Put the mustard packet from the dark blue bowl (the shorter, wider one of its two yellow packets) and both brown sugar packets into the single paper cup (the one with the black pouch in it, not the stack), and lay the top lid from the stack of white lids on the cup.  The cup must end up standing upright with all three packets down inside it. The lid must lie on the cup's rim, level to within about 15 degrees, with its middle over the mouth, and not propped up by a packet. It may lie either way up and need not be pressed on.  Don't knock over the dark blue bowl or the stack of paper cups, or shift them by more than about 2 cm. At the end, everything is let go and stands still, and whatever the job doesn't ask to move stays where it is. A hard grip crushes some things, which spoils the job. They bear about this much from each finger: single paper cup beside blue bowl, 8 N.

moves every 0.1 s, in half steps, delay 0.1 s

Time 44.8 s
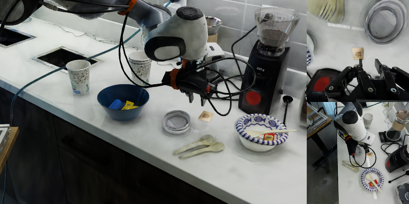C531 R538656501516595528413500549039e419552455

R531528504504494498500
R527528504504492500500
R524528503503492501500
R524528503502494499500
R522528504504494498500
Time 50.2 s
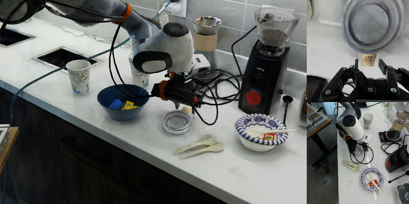C531 R529667508516594531411500546058e418552457

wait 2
R500506500
R500512500
R500516500
R503520501
R505524502
R507522501
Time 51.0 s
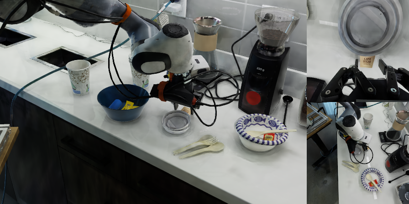C531 R527668508515594531411499545058e418552457

R510520502
R513516502
R513514502
R513512502
R513512502
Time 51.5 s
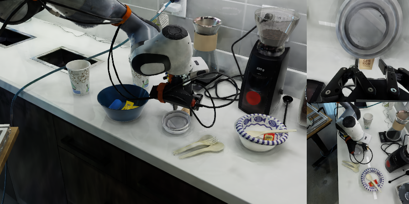C531 R527670508515594531411499546058e418552457

R513510502
R508510502
R508510502
R506510503
R506510503
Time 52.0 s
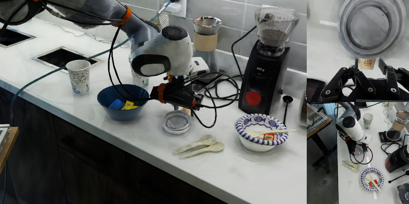C531 R528670508516594531411500546058e418553457

R504510503
R504510503
R503510501
R501510502
R500510500
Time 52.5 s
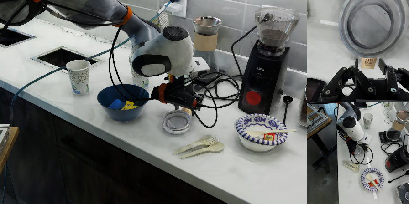C531 R529670508516594531411500546058e419553457

R498510501
R498510501
R497510499
R497510499498500501481
R498512501498500501481
R496508500498500501484
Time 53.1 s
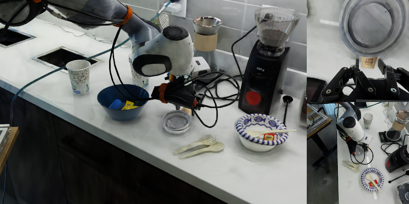C531 R529669508516593531411500546055e419553457

R493506495496500502494e504506503
R492508493
R492508493
R492508493
R492508493
R492508493
R492508493
R492508493
R494520497
R495522498
R495524498
R495524498
R495524498
R495524498
R495526498
R495526498
R500500500500500500500
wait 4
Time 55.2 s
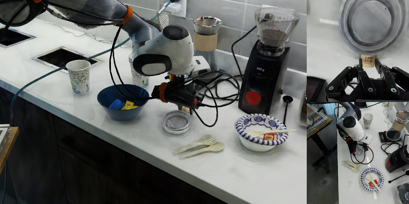C531 R529669509517593532411500546039e419553457

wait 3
R500490500
R500480500
R500468500
R499456498
R499438498
R495424498
R489432497
R484444495
R481458494
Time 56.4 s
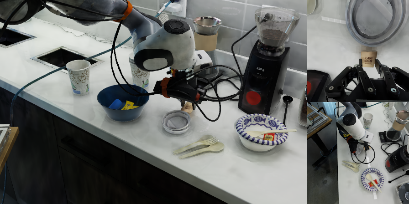C531 R531664510518593533411502545039e418552457

R480466492
R483472493
R486482494
R488492495
R491502496
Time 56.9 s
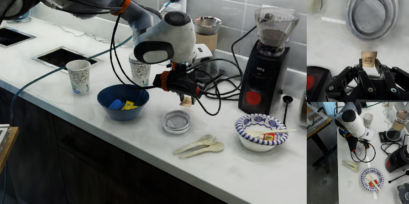C531 R530659509517593533411500545039e416549457

R494506497
R499504498
hold
R504498500
R504498500
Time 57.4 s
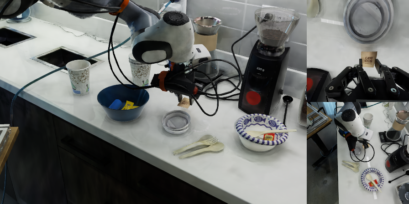C531 R529659509516593532411500546039e415548457

R504498500
R505500502
R504500503
R504500503
R503500501
R504500500
R504500500
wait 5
R477486508
R453472514
R416448522
R386430525
R379426524
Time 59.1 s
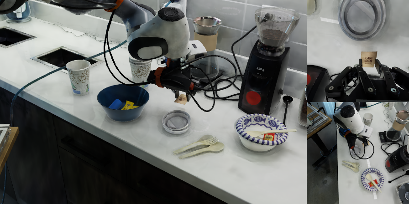C531 R524656511517593532411500545039e411545457

R381430518
R386438516
R415460507
R419466509
R417468515
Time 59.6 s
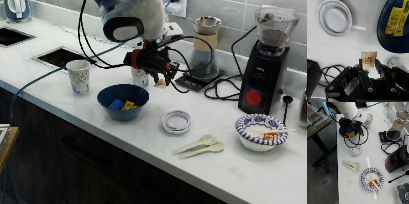C531 R507644516516594531410501544039e397533456

R410464523
R426468519
R423466521
R419466523
R410466527
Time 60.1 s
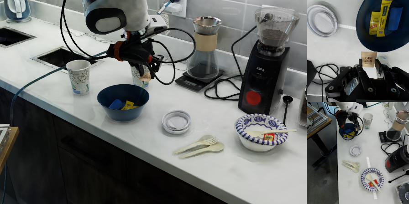C531 R494639519516594531410501544039e386528457

R428472523
R425474524
R421476526
R410476532
R429478524
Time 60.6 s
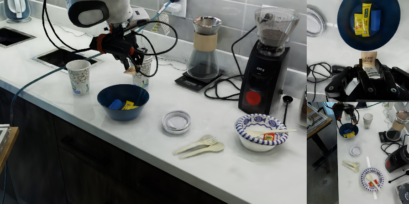C531 R481636524516594531410501545039e376524457

R426480526
R423482530
R412482535
R430484531
R427486530
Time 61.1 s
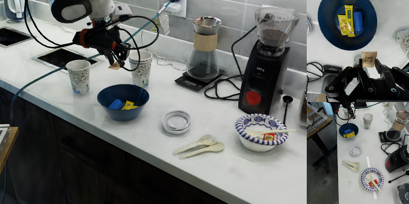C531 R469634529516594531410501545039e367522457

R424488532
R414490539
R433488531
R429488533
R429488533
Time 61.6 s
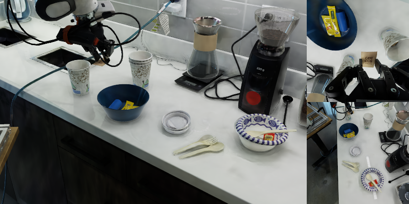C531 R454634536516594530410501544039e357521456

R426490535
R433490531
R440488528
R451488524
R459488522
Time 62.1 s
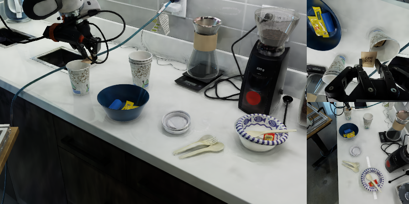C531 R443634541516594530410501545039e351521455

R465490519
R469490519
R473490517
R473490517
R474488519
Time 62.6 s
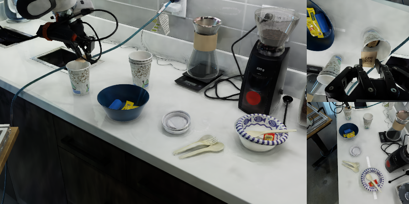C531 R438634543517594530411501545039e348521455

R474488519
R479488516
R484488513
R490490510
R491490509
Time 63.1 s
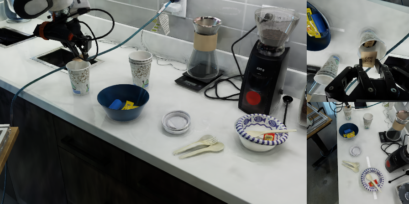C531 R435634544517594530411502545039e346521454

R493490508
R494494506
R496496502
hold
hold
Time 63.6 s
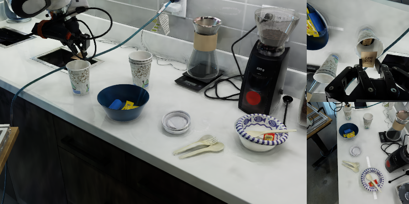C531 R434632546517593532411500546039e345521454

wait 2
R495516496496498502500
R490532490
R491530491
R493536495491496505500
R496536500488496507500
R499538503486496508500
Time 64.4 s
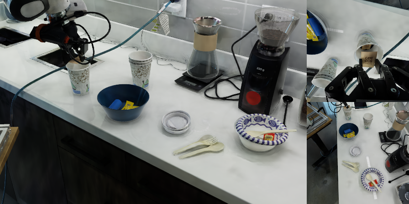C531 R432636544516594530411500545039e345521454

R504532503487500509500
R507528505487500509500
R510522506487500509500
R509520509487500509500
R509522509486500512500
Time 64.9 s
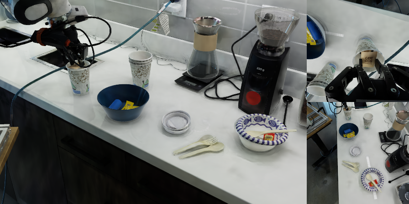C531 R431641543514596524411502545039e349521456

R508524507486500512500
R506524506488500511500
R506520506490500510500
R505514504493500508500
R507506505494500506500
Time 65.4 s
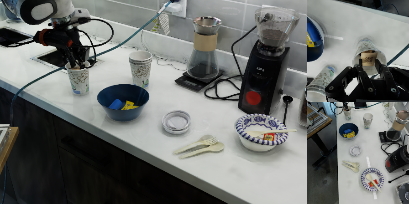C531 R431644543511597520410501544039e353521458

R509500504494500506500
R509500504494500506500
R509500504494502506500
R507500505
R505502504
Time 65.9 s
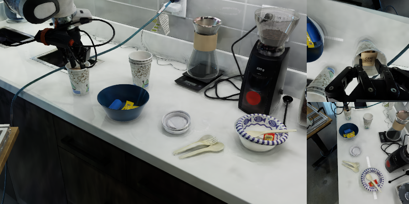C531 R432644544509598518411501545039e354521459

hold
hold
hold
hold
hold
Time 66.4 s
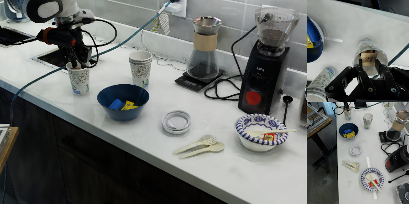C531 R432645544508598517411500545039e357522459

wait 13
R498502496
R498502496500500500506
R499500498500500500506
R499500498500500500505
R500498500
R500478500
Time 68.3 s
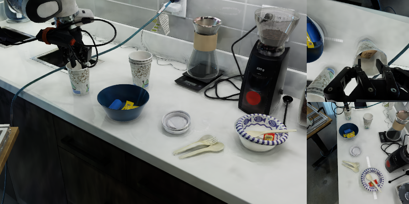C531 R432645544508598517411500545045e356522459

R499456498
R512428489
R525408482
R545424469499496503500
R558450460498494505500
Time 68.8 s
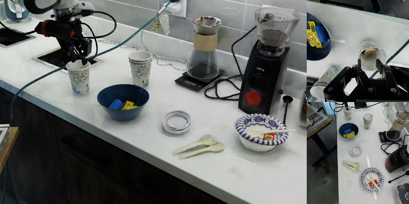C531 R434636540510598514412502547045e351521457

R568476457497492506500
R577498452495492507500
R583510451495492507500
R585516455494492510500
R587524458494492510500
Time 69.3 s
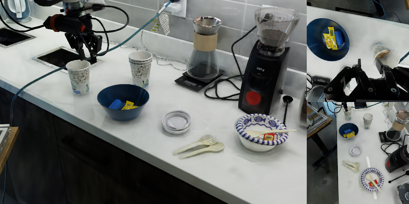C531 R445631529508599511411503546045e351521456

R589530459496490509500
R588534460496490509500
R586540461496492509500
R585544459496492509500
R584546462496492509500
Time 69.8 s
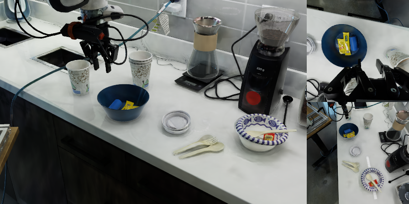C531 R458636518506600506411502545045e362522456

R585548459496492509500
R582550463498492508500
R577548466498492508500
R565542477498492505500
R557538483498492505500
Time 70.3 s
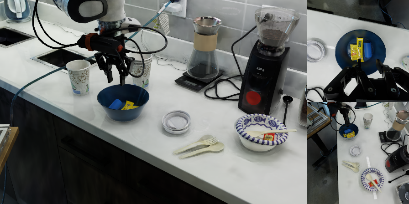C531 R470643508503600502411502545045e374523456

R548534488500492504500
R544530490500492504500
R541528492500492504500
R537524494500494504500
R534524496502494504500
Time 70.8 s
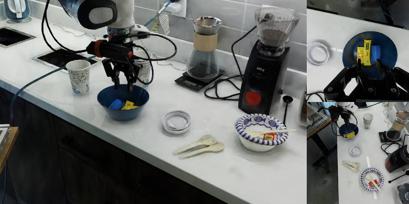C531 R476646505502600500410502544045e380525456

R531524495502494504500
R530524493500494504500
R530524493500492504500
R528520497502492504500
R523518501502494504500
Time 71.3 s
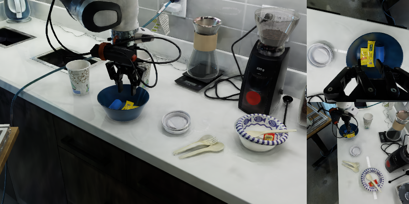C531 R478648503501600499410501544045e383526455

R520516503502494504500
R518516504502494504500
R516514505502494504500
R515514503502494504500
R515514503
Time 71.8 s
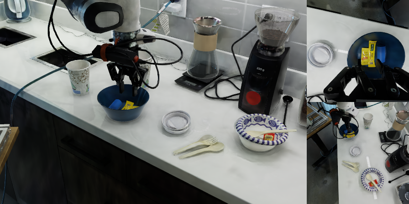C531 R479648503501600500410501543045e384527455

R512512501
R507506501
hold
hold
R496496500
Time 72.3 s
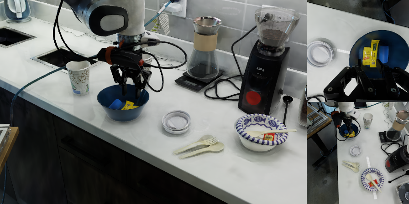C531 R482651503499600500409499541045e388528455

R496496500
R496496500
R496496500
R496496500
R496496500
R496498500
R496498500
R496498500
R495500498
R495500498
R495502498
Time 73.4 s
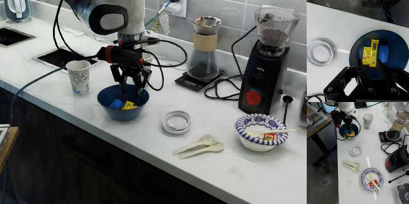C531 R482650503499600500409499541045e388528455

R496502497
hold
hold
hold
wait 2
R506528506499504498478
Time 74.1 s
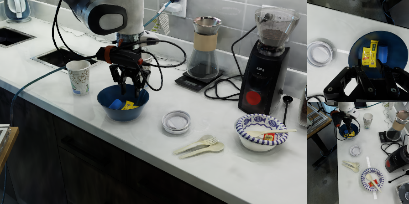C531 R481650503499600500409499541045e387528455

R509552509499506498478
R512554510501508497482
R516562512502506499492
R517562511502506499500
R519558510
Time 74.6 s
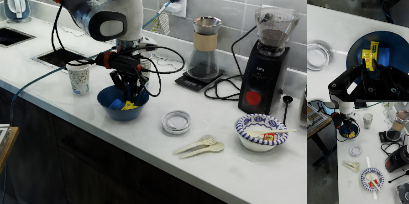C531 R480656503499600499410499543023e390529456

R519554510
R517540511
R517534511
R516530509
R516530509
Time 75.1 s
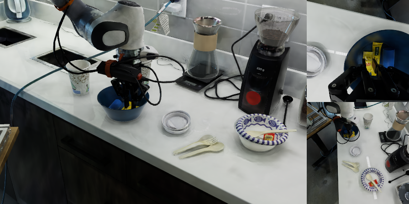C531 R481662503498600499410499543023e394531456

R516532509
R515534508
R514532509
R514526509
R514520509
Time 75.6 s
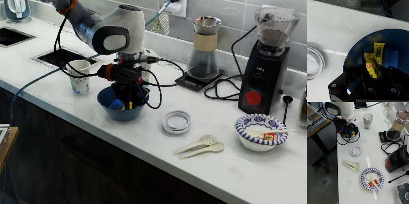C531 R481666503498600499410499543023e396533456

R514516509
R515514508
R513514507
R510510506
R506506503
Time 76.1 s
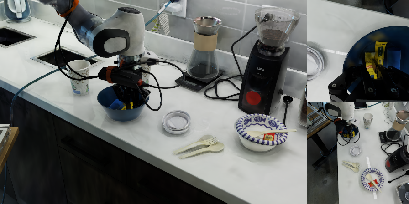C531 R482667504499600500410500544023e397533457

R506506503
R505506502
R504506503
R503506501
R500506500
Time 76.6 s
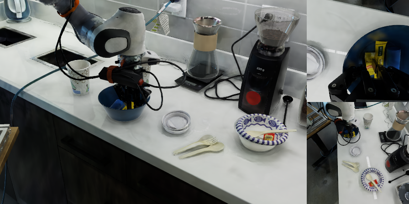C531 R483667504500600500410500545023e398534457

R500506500
R497506499
R497506499
R494504501500500500507
R488502504500500500507
R488502504500500500505
R491498500
R492492498
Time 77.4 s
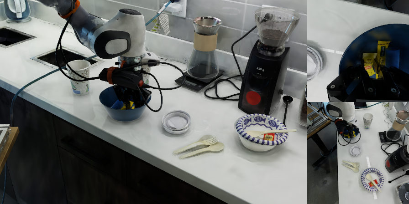C531 R482669505500600500411500545030e398534457

R492494498
R494498497
R494502497
R494502497
R494502497
R494502497
R494502497
R494502497
R494502497
R494502497
R494502497
R494502497500500500470
R494502497500500500470
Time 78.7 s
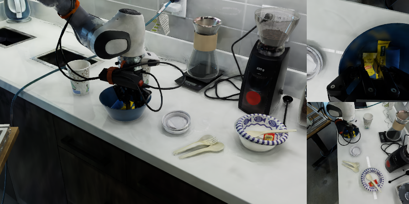C531 R482669505500600500411500545028e398534457

R493502495500500500474
R493502495500500500477
R494502494500500500478
R494502494499500503478
R494502494
